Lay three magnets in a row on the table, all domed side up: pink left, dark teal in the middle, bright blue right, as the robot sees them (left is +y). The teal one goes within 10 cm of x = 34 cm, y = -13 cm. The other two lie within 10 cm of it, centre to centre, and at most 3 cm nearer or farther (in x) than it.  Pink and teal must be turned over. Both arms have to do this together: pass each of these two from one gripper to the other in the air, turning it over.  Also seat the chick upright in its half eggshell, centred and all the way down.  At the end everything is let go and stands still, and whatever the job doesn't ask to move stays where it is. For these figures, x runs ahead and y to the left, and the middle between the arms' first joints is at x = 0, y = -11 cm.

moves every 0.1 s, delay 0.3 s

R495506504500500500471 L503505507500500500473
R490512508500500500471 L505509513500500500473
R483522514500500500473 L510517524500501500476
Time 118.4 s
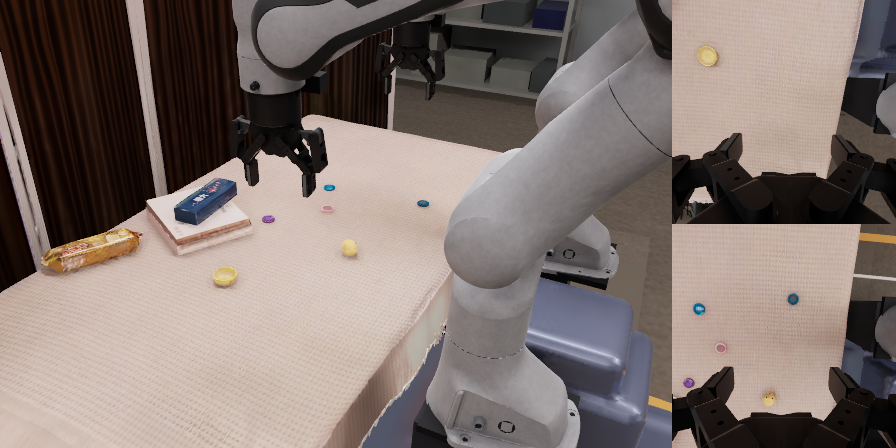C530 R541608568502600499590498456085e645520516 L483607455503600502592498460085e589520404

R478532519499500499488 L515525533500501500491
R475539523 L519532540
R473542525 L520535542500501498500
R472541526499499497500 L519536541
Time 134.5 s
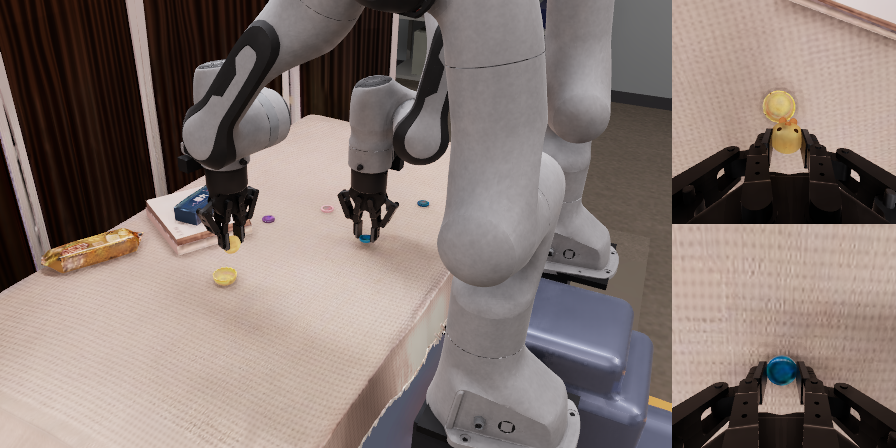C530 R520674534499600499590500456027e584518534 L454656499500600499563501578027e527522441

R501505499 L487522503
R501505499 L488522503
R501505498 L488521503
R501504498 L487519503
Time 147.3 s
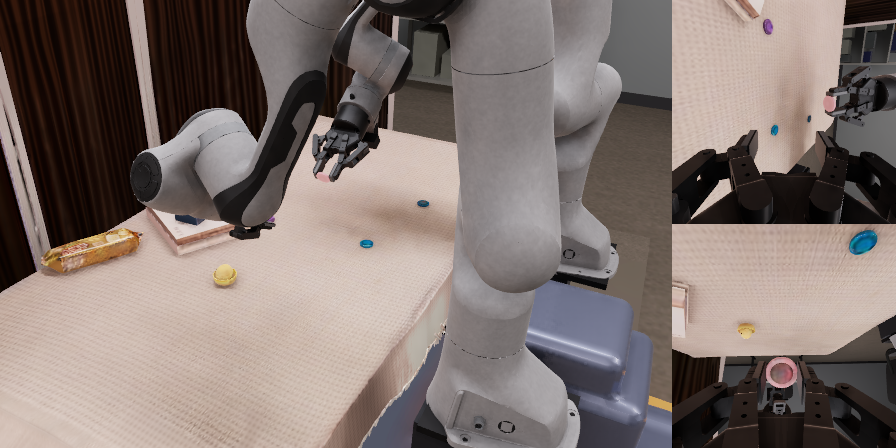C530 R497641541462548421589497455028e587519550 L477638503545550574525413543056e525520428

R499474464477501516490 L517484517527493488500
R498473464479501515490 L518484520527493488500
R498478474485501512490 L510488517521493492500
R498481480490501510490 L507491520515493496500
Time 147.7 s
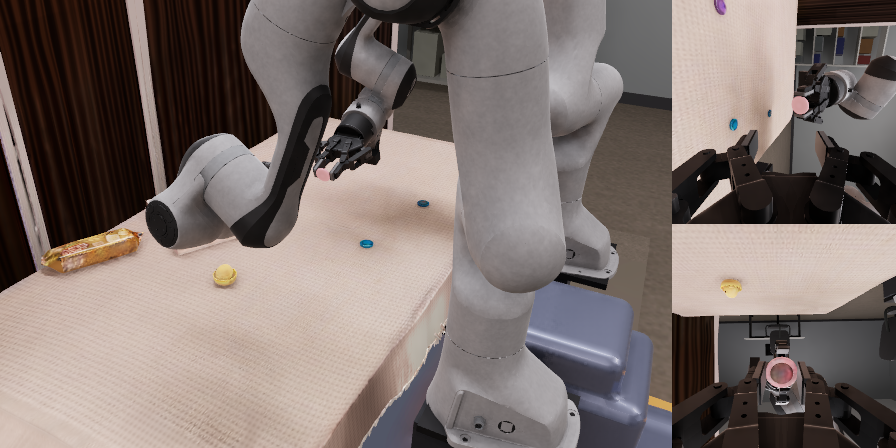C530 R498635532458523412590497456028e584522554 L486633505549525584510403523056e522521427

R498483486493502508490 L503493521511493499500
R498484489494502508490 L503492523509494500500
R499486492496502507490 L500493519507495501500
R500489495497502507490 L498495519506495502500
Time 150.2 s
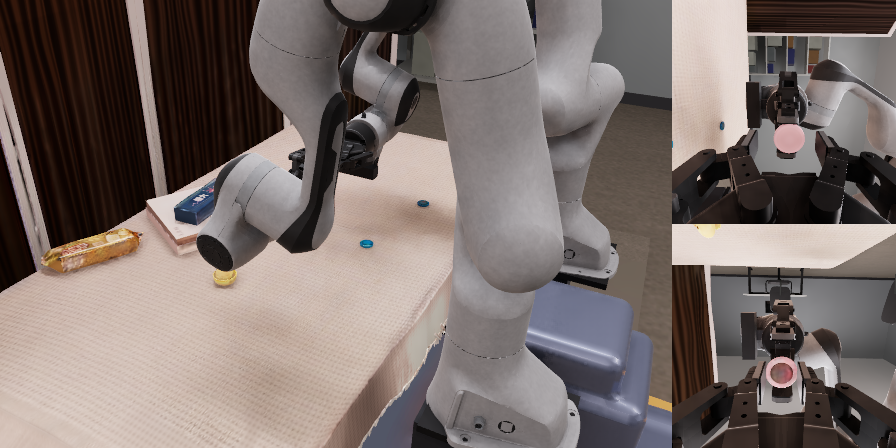C530 R497627521455500411589501455028e582523557 L497627519544501590501400500056e519523429

L500499501
L501497502
L501497503500500499490
L501496503500501499490
L501497502500501500488
L501497501
L500497500500500500460
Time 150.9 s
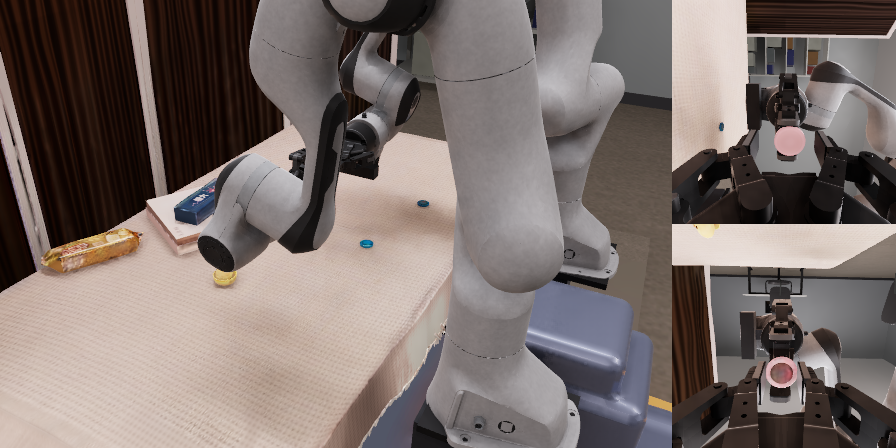C530 R498627521455500411589501455028e582523557 L497627520544500590500400500050e519523429

L500497500500500500460
L500497500500500500460
L500498500499501500472
L500498500499501500472
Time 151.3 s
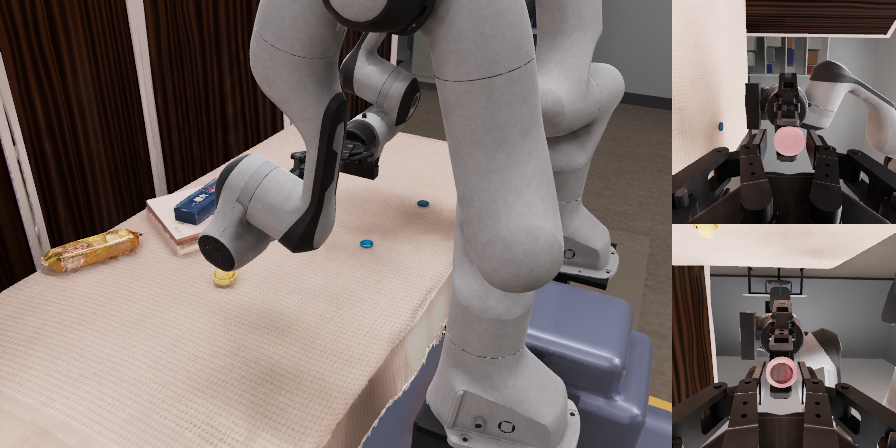C530 R498627521455500411589501455028e582523557 L497627520544500590500400500034e519523429

L500498500499501500472
L500498500
L500498500
L500498500
L500498500
R499499499499500500524 L500498500
R499499499499500501524 L500498500
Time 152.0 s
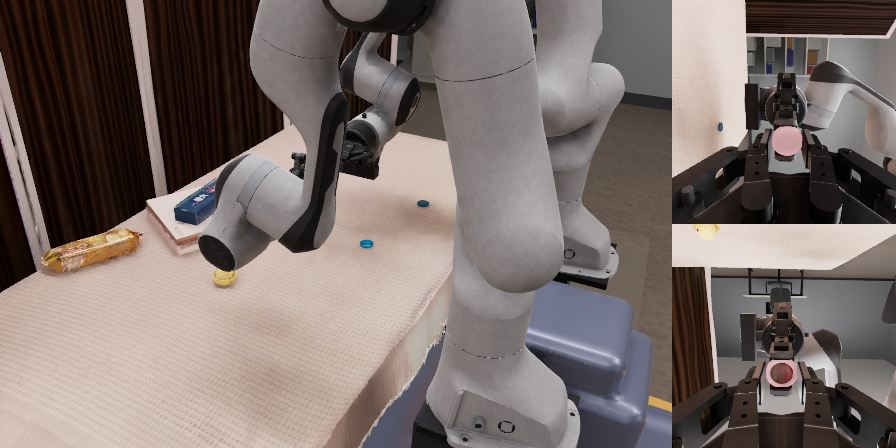C530 R498628521455501411589500455028e582523557 L497627520544500590500400500028e519523429

R499499499499500501524 L500498500
R499500500500500501516
hold
R499501502 L500501497
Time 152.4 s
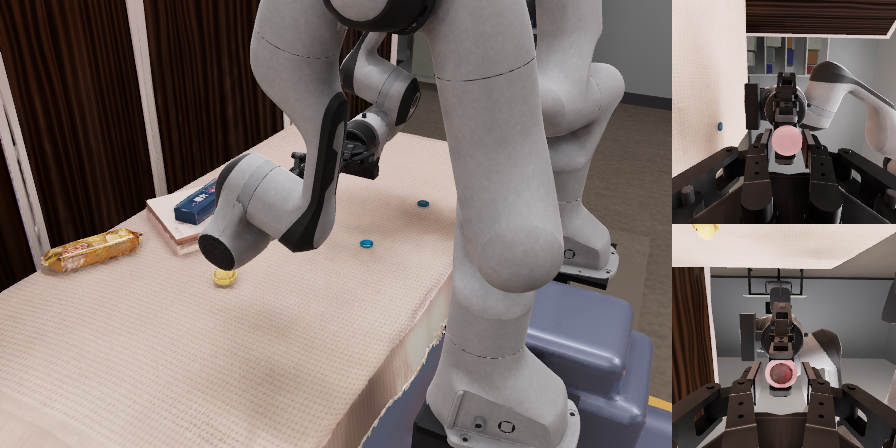C530 R498627521455501411589500455036e582523557 L497627520544500590500400500028e519523430

R499501502 L500502497
R499501502 L500503497
R499501502 L500503497
R499501502 L500502497
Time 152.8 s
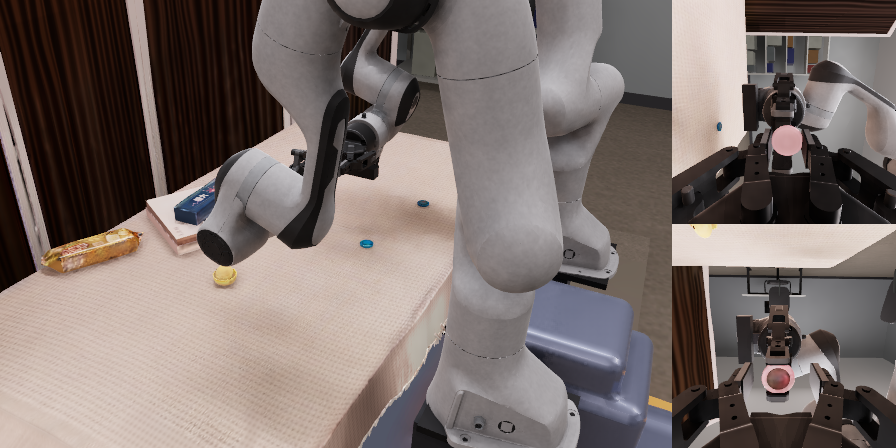C530 R498627520456500410590500456052e582523557 L497626521545500589500400500028e520522430

R499501502 L500502497
R499501502 L500501498
R503501509 L496502491
R507501516 L493503484
R515503526504500498500 L495511479493499503490
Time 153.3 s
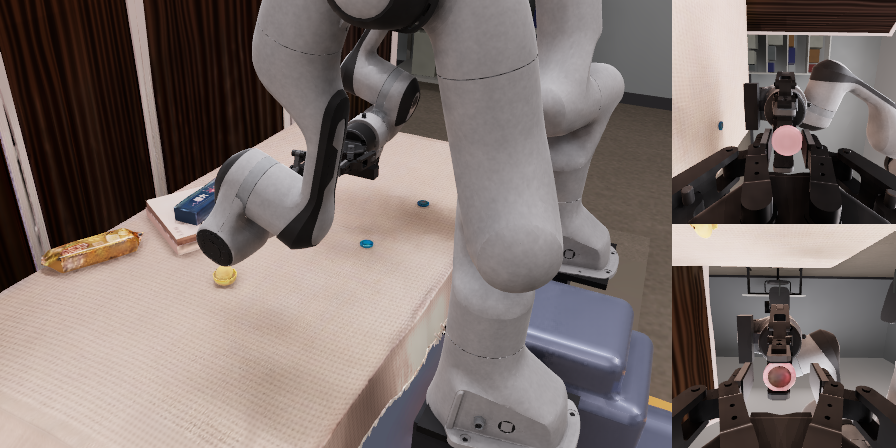C530 R498627520456500410590500456052e582523557 L497626520545501589500400501028e520522430

R523505533507499496500 L498519477487499506490
R530508535511498494500 L504523481481499510490
R533510535514498492500 L510521485478500512490
R535512532518499489500 L514517489476500513490
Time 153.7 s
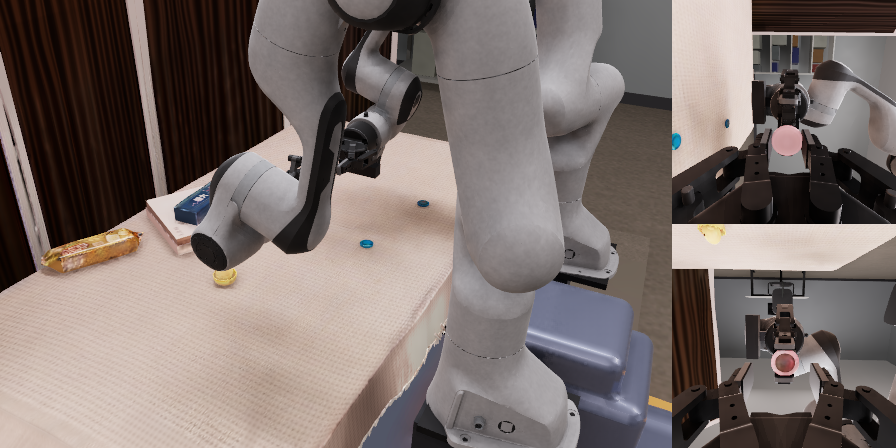C530 R499628525454502411589500454052e583523557 L495629516545505589502400505028e520522429

R537513528520499487500 L517515492476501513490
R540514525522499486500 L518514494475501513490
R542514523524499485500 L518514494476501513490
R542515522524500485500 L517515494476501513490
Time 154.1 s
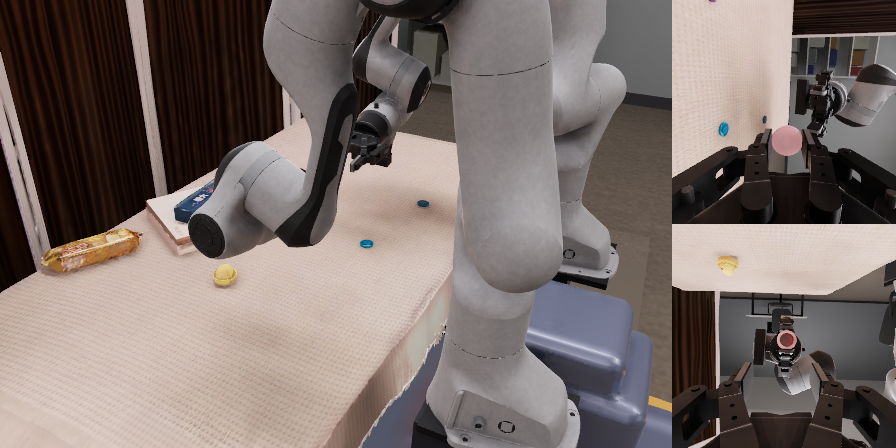C530 R506633537455516412589502454052e587521556 L494637511542528586511404526028e527519429

R542515522525500485500 L517515493476501513490
R542515521524500485500 L517516493476501513490
R541515521524500485500 L516516493476501513490
R540515520524501485500 L516516493476501513490
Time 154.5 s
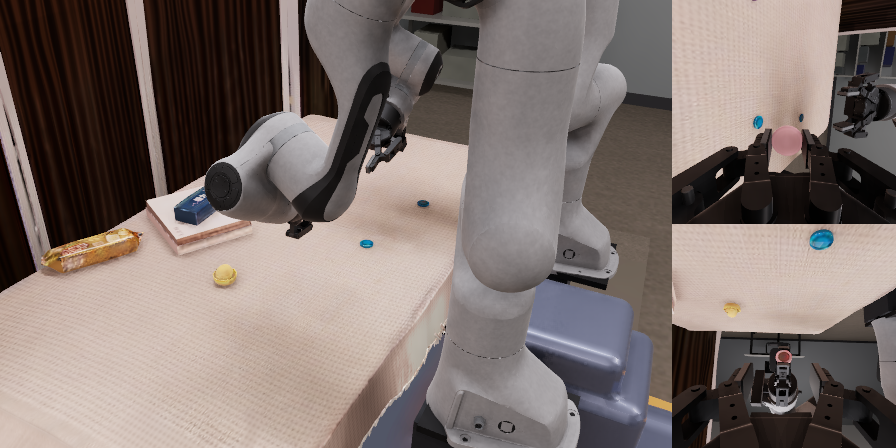C530 R514638546458541419589502455052e595517549 L497643510537553576523415548028e539515430

R539516520525501485500 L515517493476501513490
R539516519525500485500 L515517493476501512490
R539516518525500485500 L515518492476501512490
R538516519525500485500 L514519492477500512490
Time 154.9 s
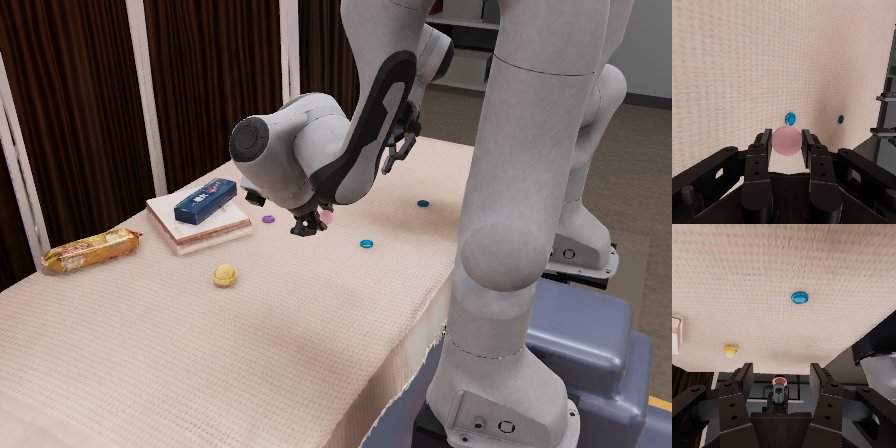C530 R523643554464563431589502455052e602514541 L499648508529575559533434567028e548514432

R538516520526500485500 L514520492477500512490
R539516522526501485500 L514522492477500512490
R540517523526501486500 L514525493477501512490
R542518524525501486500 L514530495478500511490
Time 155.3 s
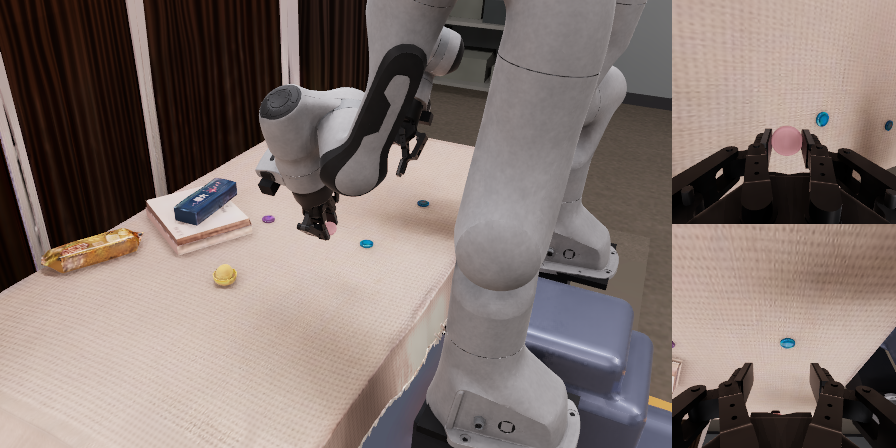C530 R532648562474582449590501456052e607513533 L500653506519590538540457581028e552514433

R543519525524501487500 L513536496478500510490
R542522526522501487500 L512542497484500506490
R541524526521501488500 L510547499488500503490e435516519
R537528524519501489500 L509546502493499500490e436518519
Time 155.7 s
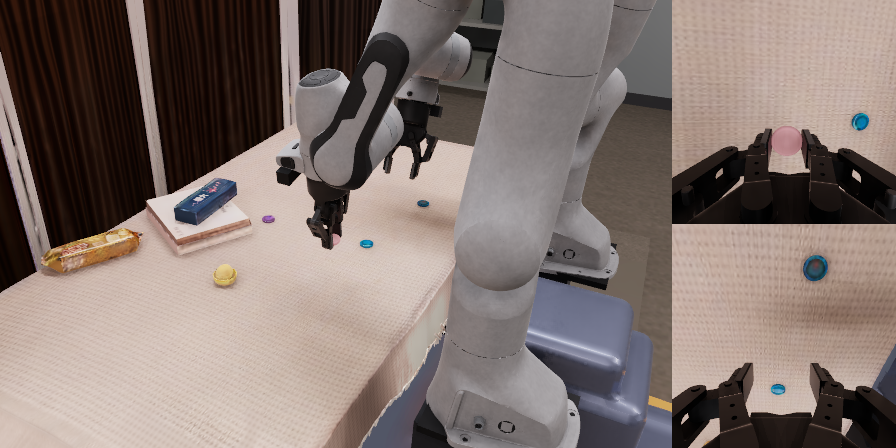C530 R541654569485594471590501456052e609513528 L502658504505599513545486588028e552514435

R532531520516501491500 L508542505498499496490
R523527512511501493500 L507532508500499494490
R516530506506501495500 L506524509501500495490
R510529503503501497500 L505517509500500497490
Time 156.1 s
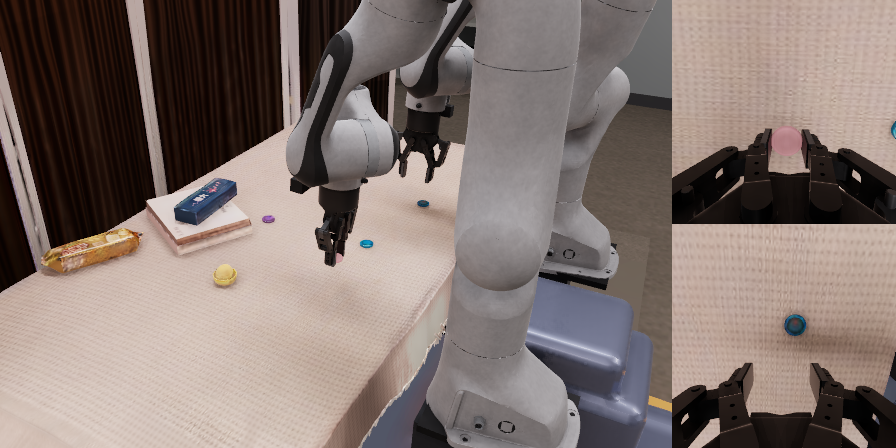C530 R551660578494599492590501456052e608513527 L504667501496600499545503589028e542516438

R507529503 L505514509
R504523500 L505511509
R503522498 L505511509
R500519497 L505511508
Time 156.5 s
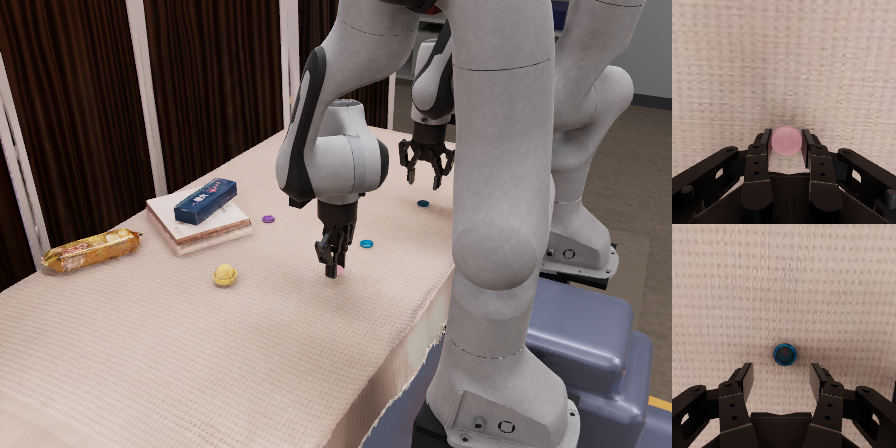C530 R555666581499600500590501456052e603513532 L504672501498600499544501590029e533519440

R499517497 L505512507501501497490
R498514497 L505512507501501497490
R497514497 L505511507500500497490
R497514497 L505511507500500497490
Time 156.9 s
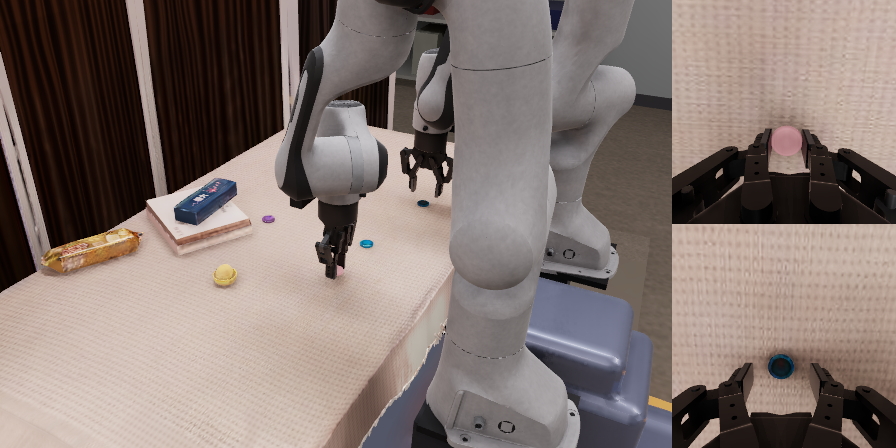C530 R557671582499600500590501456052e600514539 L504673501497600499544502590029e533519441

R497512498 L506510507
R497512499 L506509507
R497511499 L505508507
R496509499 L503506505
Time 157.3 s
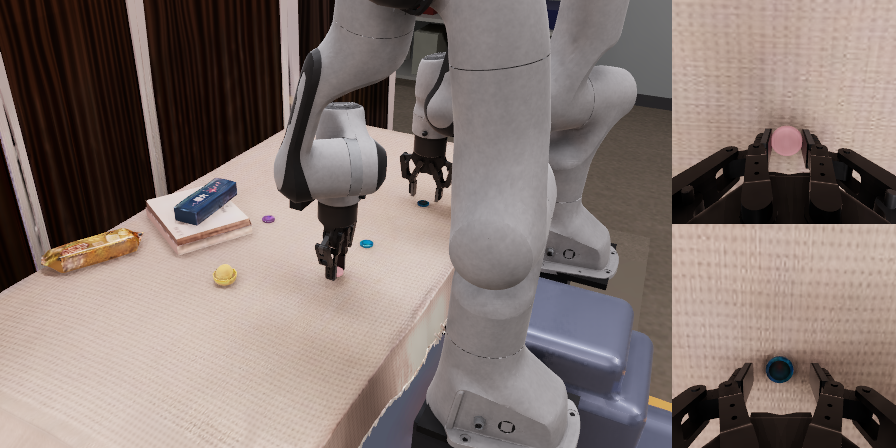C530 R557674581500600501590500456052e599515545 L504674501498600500544501590029e531520441

R495508498 L501504503
R494506497
R494505497
R494505497 L499497499
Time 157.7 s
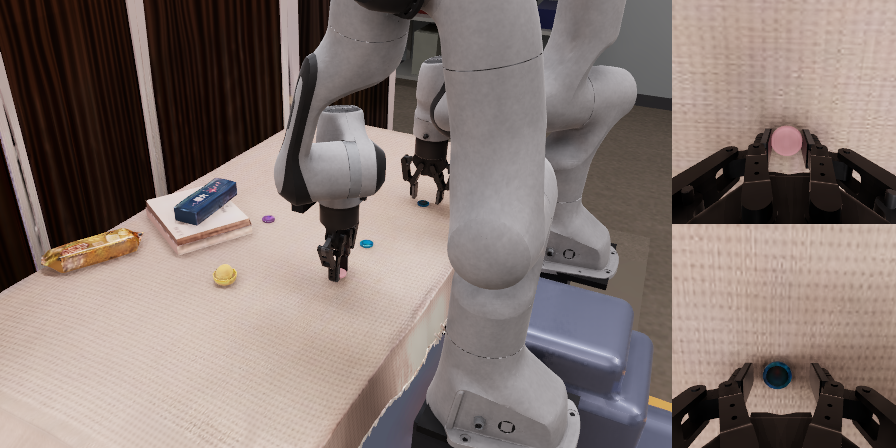C530 R558675582500600501590500456052e598516548 L506676503500600499544500590029e529521443

R494505497 L499497499
R495505497 L500497499
R496504498 L500497499
R498502499 L500497499
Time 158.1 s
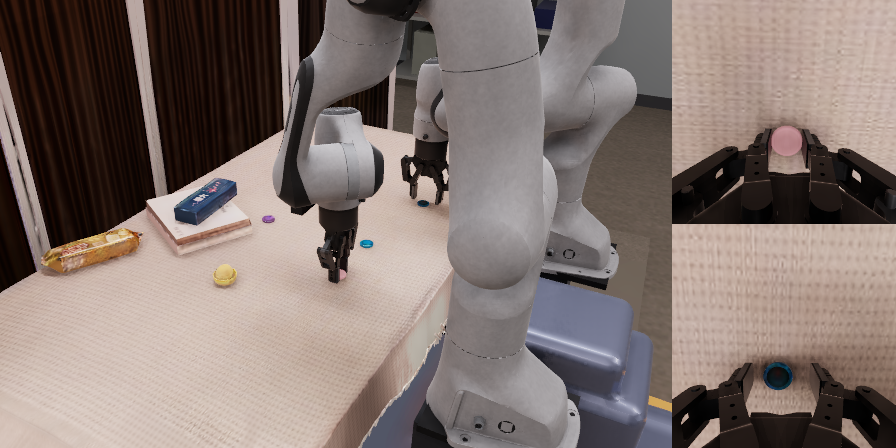C530 R557676582500600501590500455052e598516549 L505677503501600500544500590029e528522443

L500497499
L500497499
L500497499
R501498501 L500497499
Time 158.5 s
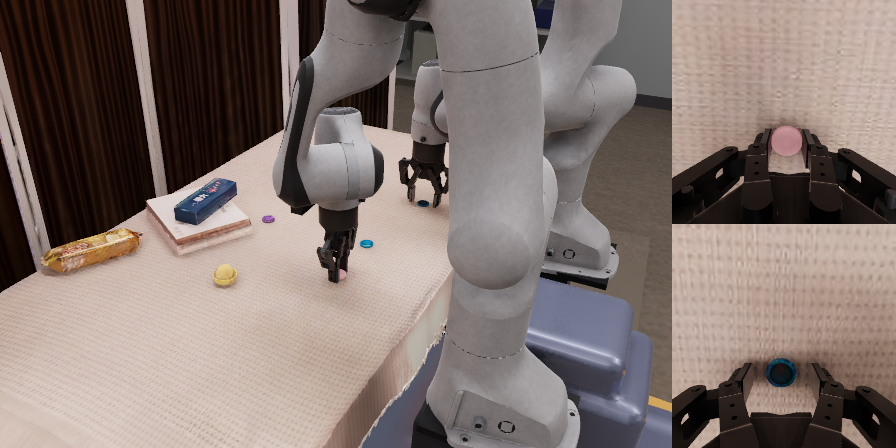C530 R556677581500600499589500455052e597517551 L505677503501600500544500590029e528522443

R501498500 L499497499
R501498500 L500497498
R501498500 L500498498
R501498500 L501499498
R501498500 L502500497
R501498500 L502500497
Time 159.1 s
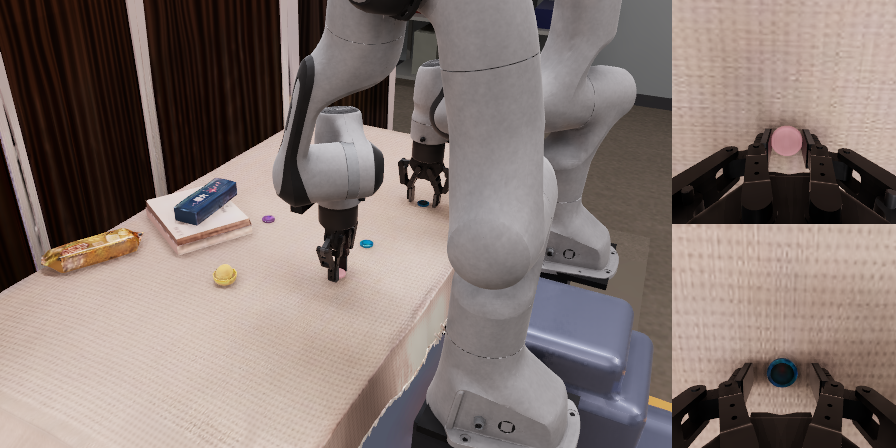C530 R556677581499600499589500455052e597517552 L505676504500600500544500590029e528522443

R501498501 L502501497
R502498501 L502500497
R502498501 L501500498
R502499501
R502499501
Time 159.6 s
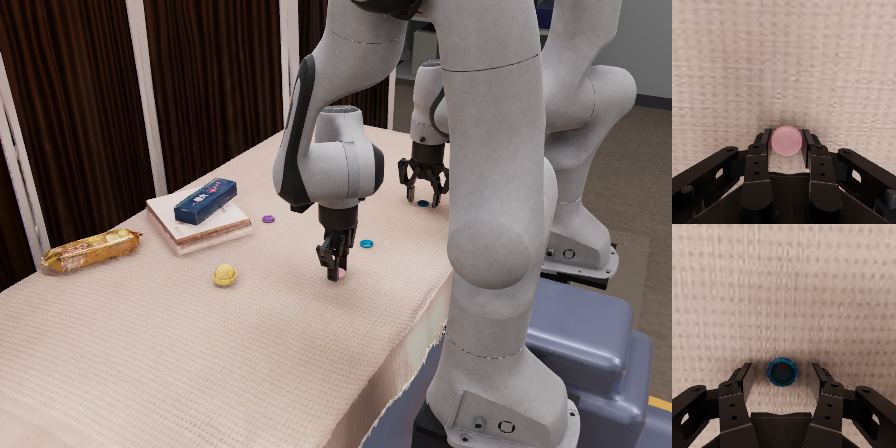C530 R556677581499600499589500455052e597517551 L505676504500600500544500590029e529521443

R502499500
R502499500
R502499500
R502500499
R502500499
R502500499
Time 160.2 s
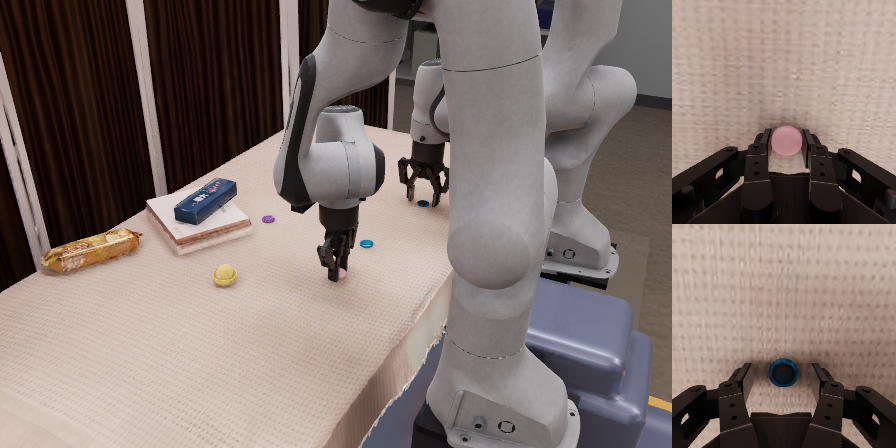C530 R556677581499600500589501455052e597517551 L505676503500600500544500590029e529521443

R502500499
R502500499
R501500499500499499460 L500500500500500500522
R501500500500499499460 L500500500500500500522
R500500500500499499460 L500500500500500500522
R500500500500499499465 L500500500500500500513
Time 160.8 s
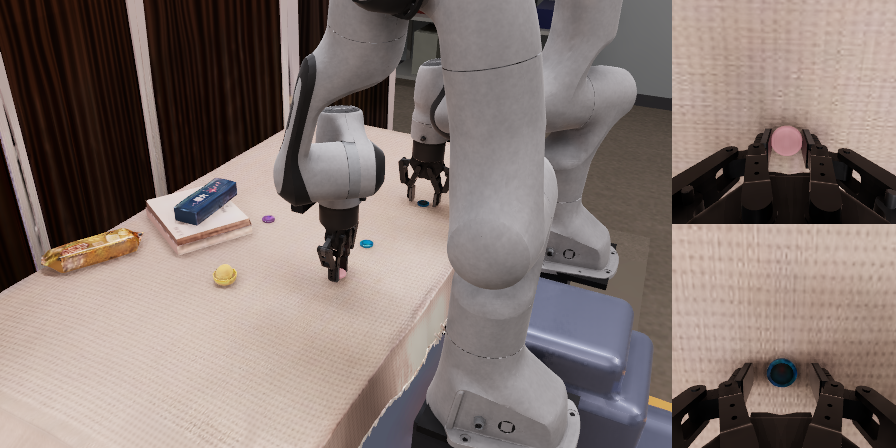C530 R556677581499600500589500455051e597517551 L505676503500600500544500590029e529521443

R499500500500499500474
R499501500500499500473
R499500500500499500473
hold
